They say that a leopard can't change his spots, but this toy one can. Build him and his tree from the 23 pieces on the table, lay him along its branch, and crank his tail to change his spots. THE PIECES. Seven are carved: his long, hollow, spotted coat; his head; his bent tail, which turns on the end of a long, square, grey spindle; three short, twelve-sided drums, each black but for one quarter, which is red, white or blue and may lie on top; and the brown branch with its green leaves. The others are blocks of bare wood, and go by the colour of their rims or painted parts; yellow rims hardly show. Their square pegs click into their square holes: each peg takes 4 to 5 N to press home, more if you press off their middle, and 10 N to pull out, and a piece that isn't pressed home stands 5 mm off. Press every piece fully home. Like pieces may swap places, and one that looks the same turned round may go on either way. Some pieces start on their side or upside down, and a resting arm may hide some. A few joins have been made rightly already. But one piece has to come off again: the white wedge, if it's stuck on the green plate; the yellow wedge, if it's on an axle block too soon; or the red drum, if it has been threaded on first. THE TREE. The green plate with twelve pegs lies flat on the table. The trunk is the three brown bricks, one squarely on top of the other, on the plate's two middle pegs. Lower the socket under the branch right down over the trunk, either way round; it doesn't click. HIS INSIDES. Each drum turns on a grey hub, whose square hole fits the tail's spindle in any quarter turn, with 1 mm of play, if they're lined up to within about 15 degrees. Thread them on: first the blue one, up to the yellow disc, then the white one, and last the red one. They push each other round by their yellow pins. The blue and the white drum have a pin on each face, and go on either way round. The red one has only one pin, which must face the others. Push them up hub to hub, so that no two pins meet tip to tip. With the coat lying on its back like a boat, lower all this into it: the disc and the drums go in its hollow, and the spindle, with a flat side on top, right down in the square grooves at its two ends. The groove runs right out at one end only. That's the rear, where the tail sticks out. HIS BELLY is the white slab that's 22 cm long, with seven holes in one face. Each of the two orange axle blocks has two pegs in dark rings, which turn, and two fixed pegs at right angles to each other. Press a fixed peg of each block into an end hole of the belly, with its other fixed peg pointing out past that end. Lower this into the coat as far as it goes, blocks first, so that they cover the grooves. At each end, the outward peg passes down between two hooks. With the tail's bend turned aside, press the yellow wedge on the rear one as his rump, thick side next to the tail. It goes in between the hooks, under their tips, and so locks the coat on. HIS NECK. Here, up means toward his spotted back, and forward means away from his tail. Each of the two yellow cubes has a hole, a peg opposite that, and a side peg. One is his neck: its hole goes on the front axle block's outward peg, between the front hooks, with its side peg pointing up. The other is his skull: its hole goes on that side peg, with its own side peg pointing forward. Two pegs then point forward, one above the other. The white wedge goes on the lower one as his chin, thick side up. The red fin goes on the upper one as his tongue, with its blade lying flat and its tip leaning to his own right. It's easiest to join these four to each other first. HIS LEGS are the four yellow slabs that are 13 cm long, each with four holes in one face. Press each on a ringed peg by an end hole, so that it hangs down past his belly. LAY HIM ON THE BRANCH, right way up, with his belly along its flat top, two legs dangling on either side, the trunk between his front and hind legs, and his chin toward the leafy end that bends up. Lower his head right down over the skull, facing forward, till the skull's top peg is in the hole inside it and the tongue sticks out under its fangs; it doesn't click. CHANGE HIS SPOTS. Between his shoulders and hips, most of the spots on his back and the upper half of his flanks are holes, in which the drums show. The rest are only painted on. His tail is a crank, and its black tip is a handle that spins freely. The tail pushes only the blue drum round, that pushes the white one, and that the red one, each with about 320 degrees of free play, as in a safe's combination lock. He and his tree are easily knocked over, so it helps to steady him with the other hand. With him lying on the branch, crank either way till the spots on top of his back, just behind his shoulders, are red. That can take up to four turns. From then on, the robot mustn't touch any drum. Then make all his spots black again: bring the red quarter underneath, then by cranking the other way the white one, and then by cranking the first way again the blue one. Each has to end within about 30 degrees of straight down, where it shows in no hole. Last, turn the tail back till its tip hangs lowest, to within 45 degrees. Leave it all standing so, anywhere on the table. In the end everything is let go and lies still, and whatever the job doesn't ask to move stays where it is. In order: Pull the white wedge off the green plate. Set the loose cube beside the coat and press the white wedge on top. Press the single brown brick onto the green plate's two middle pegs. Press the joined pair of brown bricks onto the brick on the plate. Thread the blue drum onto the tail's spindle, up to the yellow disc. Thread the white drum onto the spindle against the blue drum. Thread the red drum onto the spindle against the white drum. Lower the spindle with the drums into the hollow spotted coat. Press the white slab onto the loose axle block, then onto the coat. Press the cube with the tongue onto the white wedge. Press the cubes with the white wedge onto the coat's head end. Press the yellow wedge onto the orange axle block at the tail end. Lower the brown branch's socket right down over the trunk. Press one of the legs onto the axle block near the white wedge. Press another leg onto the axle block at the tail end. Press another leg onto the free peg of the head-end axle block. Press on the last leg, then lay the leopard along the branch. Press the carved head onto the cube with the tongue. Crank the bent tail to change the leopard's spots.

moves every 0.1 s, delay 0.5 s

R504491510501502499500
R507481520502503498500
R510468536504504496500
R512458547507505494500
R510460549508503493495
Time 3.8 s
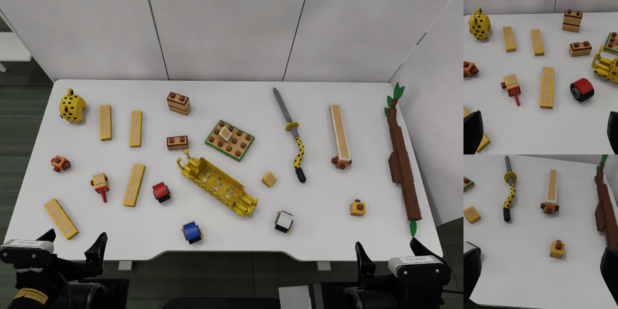C564 R577656277499553585599492507099 L424659283510560580599494492099

R506464546508502493495
R503469544507501494500
R502478531505501496500
R500480531505500496500
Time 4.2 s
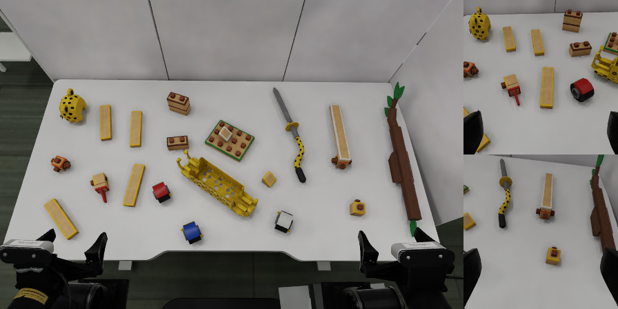C564 R578651283502553585599490504099 L424659283510560580599494492099

R498481535505499495500
R496479542505498494500
R497482532505498496500
R493485533505497496500
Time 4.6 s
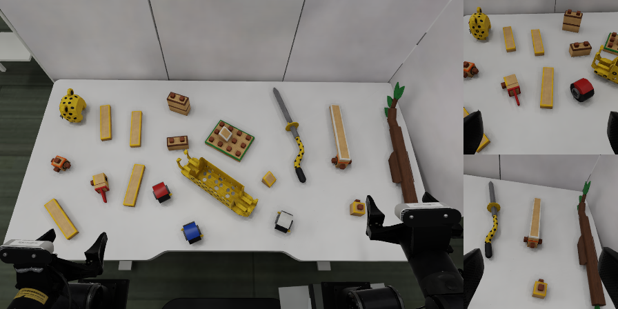C564 R580642297506548587599484502095 L424659283510560580599494492099

R490487537505496496500
R487487543505495495500
R490488532504496496500
R488490532504495496494
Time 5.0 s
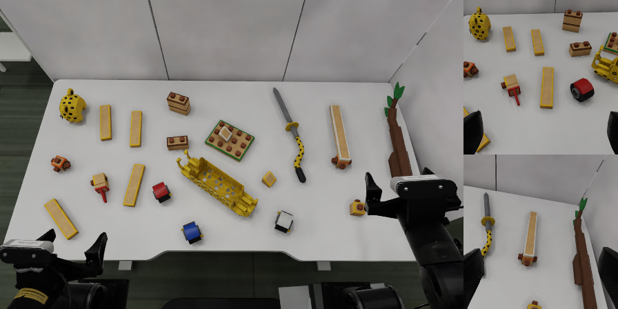C564 R580637308507546589598480502095 L424659283510560580599494492099

R485493535504494496494
R481494541504493496500
R485494531504494497500
R483496530504494498500
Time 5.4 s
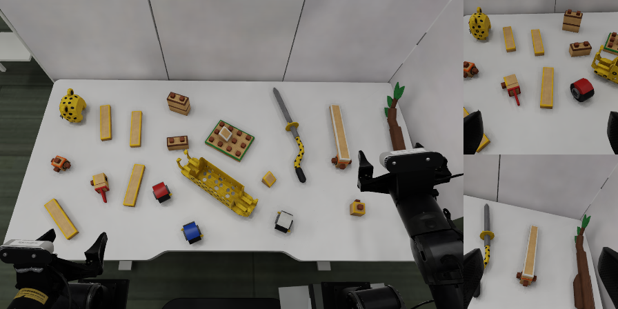C564 R577635319506543590597476505095 L424659283510560580599494492099

R479501533503492498500
R475500538504491498500
R481499529503493498500
R480504527502493498500
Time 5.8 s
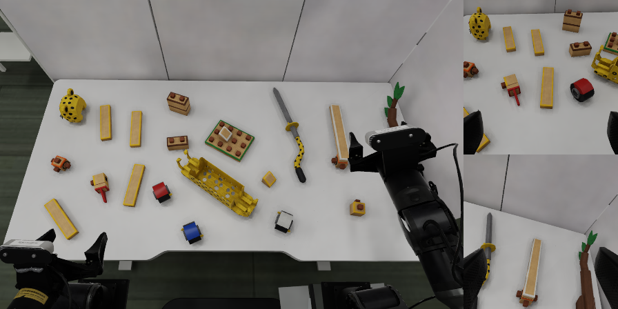C564 R573635330502542591595472510089 L424659283510560580599494492099

R477505529502491499500
R471508533502489499500
R478505525502492499500
R477508523502492499500
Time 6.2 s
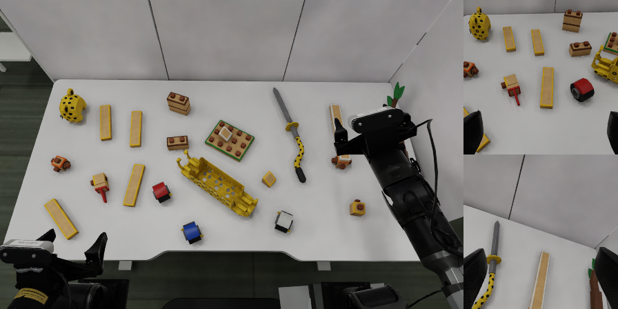C564 R567637340496541591594470517089 L424659283510560580599494492099

R474511524502491500500
R469515527501489500500
R476510520502491500500
R475512518501491500500
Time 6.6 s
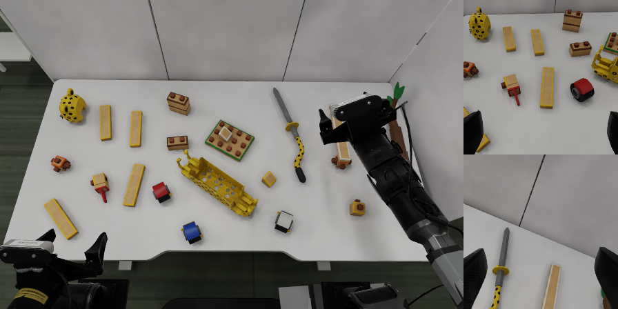C564 R561640349489541590592469525089 L424659283510560580599494492099

R472515518501490500500
R468520521500488500500
R476514516501491500500
R475516513500491502500
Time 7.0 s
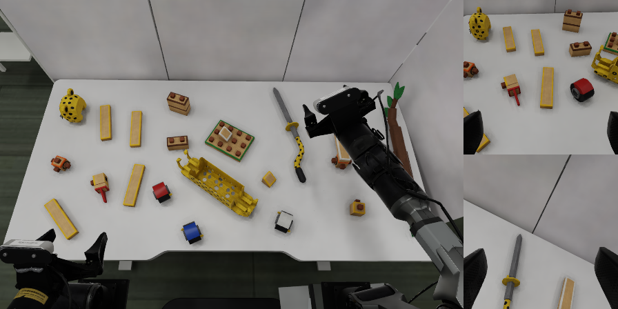C564 R554645356482542589589469532089 L424659283510560580599494492099

R473519513499490502500
R468524514499488502500
R475517511499491501500
R475518508499490502500
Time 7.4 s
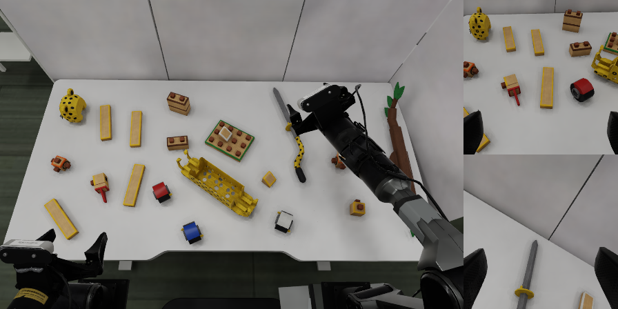C564 R545652362472543586585470543089 L424659283510560580599494492099

R473521507498490502500
R468528507497488503500
R476521505498491502500
R476521503498490503500
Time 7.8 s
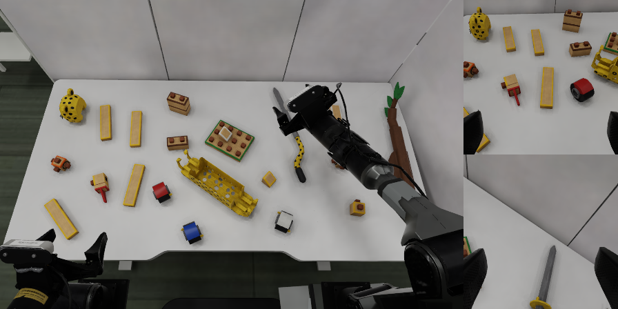C564 R538659366465545582582472550089 L424659283510560580599494492099

R474523502497490503500
R470529501496488503500
R477522500497491502500
R478523498497490503500
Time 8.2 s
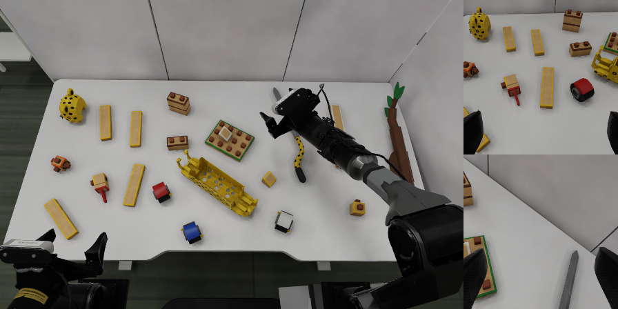C564 R529669368455547576576476560089 L424659283510560580599494492099

R476525497496490504500
R472531495495488505500
R478523495496491503500
R480522493496491503500
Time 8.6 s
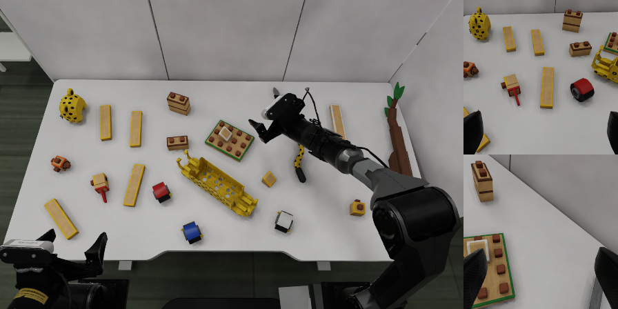C564 R523676369447549570571480568089 L424659283510560580599494492099

R481520493496492503500
R481521493496491504500
R483519493496492503500
R487514494498494503500
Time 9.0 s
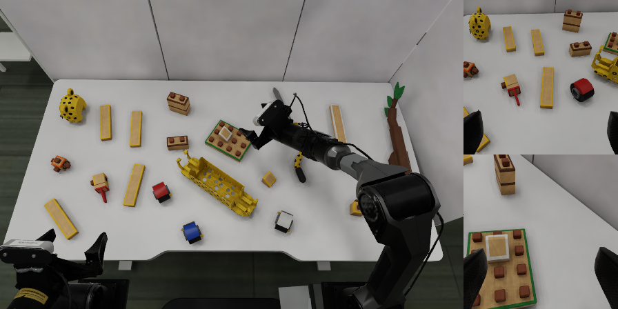C564 R515687367438551560564488576089 L424659283510560580599494492099

R489510495498495502500
R491508496499495502500
R492507497499496502500
R492507496499496502500
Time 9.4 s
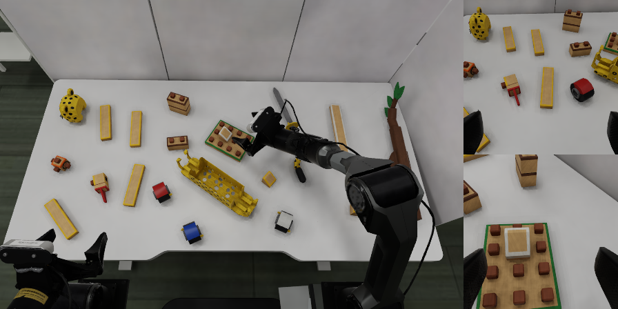C564 R509695365432552552558494581089 L424659283510560580599494492099

R493506496499496502500
R493506497499496502500
R493505497499496502500
R494503498499497502500
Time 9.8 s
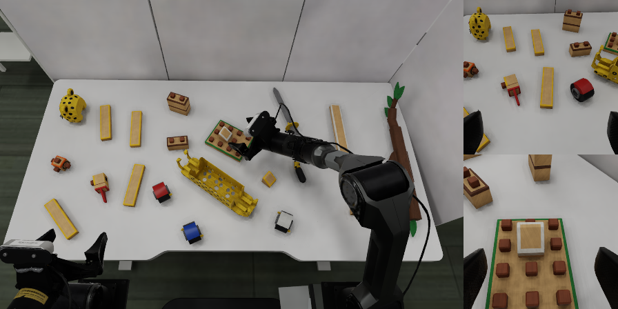C564 R507699363430553548555497584089 L424659283510560580599494492099

R496501498
R497500499
R497499500
R497499500
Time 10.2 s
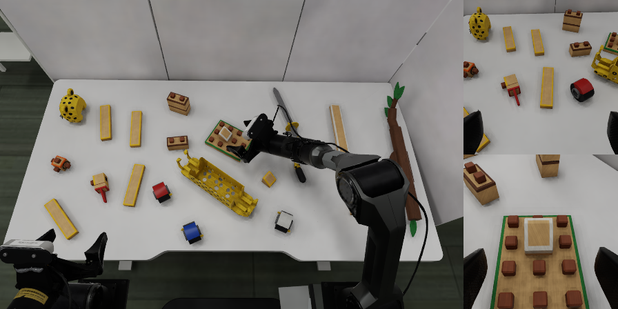C564 R505702362427553545552499586089 L424659283510560580599494492099

R497499500
R497499499
R497499499
R498499500
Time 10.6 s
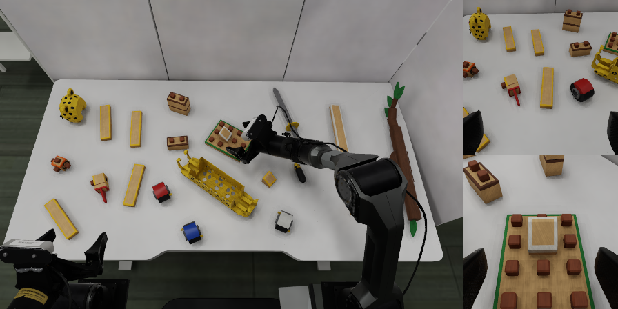C564 R504703362427552543551500586089 L424659283510560580599494492099

R498499500
R498499500
R498499500
R498499500
R498499500
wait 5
R494506506
R489511511
R490510509
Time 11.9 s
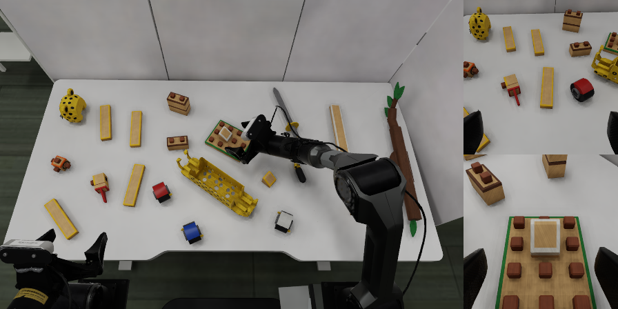C564 R504702361426552542550500587089 L424659283510560580599494492099

R490510508500502499500
R490510508
R491510510
R494508508
R496507508
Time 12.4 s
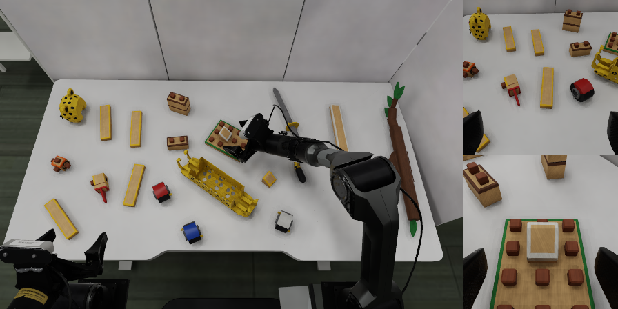C564 R502704364425551542549500587089 L424659283510560580599494492099

R496505507
R497505507
R496505506
R496506506
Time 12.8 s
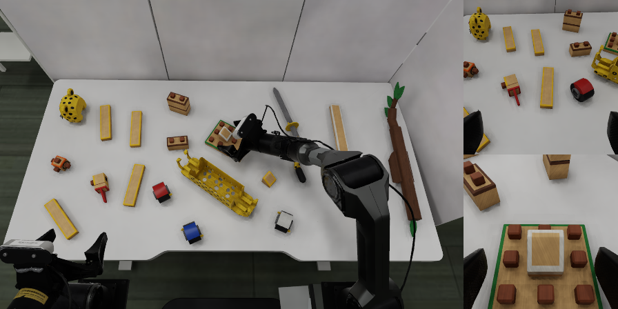C564 R498707365425551542549501587089 L424659283510560580599494492099

R497505506
R499504505
R501502504
R502502503499502499460
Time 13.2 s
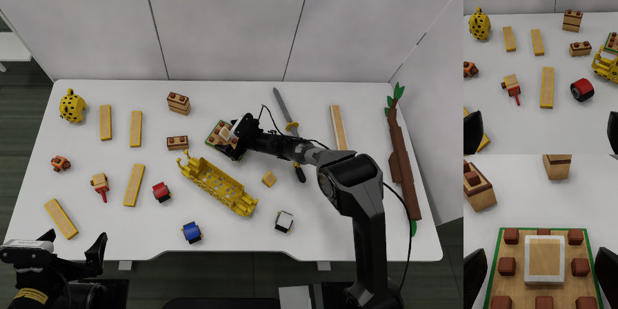C564 R496709367425551542549500587089 L424659283510560580599494492099

R502502502499502499460
R502502502499502499460
R502502502499501499460
R502502502499501499460
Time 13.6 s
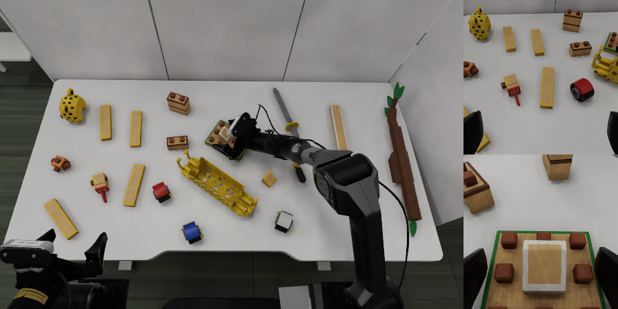C564 R494710368425551542549500587089 L424659283510560580599494492099

R502502501
R502502501
R502502501
R502502501
